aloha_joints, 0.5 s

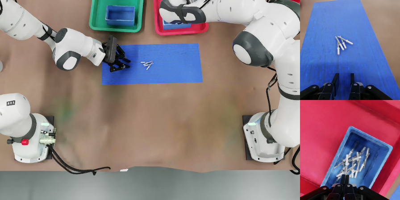R joints 41 41 -5 -96 2 137 94, 546 -116 50, 3 -2 -100, -84 -54 -1, 3. L joints 16 51 -42 -144 46 196 40, 314 104 17, -7 -69 -72, -99 11 0, 24. Camera -158 -23 1257, 23 1 -97, 0 -100 -1
[0.278, 0.894, -0.736, -2.508, 0.804, 3.425, 0.697, 0.27, 0.724, 0.709, -0.090, -1.675, 0.032, 2.393, 1.643, 0.03]

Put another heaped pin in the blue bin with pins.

[0.277, 0.896, -0.735, -2.504, 0.801, 3.417, 0.694, 0.28, 0.707, 0.723, -0.074, -1.665, 0.059, 2.390, 1.631, 0.00]
